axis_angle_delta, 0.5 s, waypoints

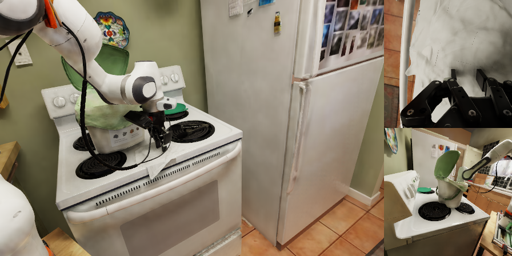R 529 96 6, 0 1 -100, 22 97 1, 39. Camera 7 -463 432, 73 54 -43, 56 -82 -10

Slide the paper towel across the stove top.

position: -1.2 -2.0 -0.4; rotation: -0.73 -0.29 0.61 0.8; gripper: 4.0
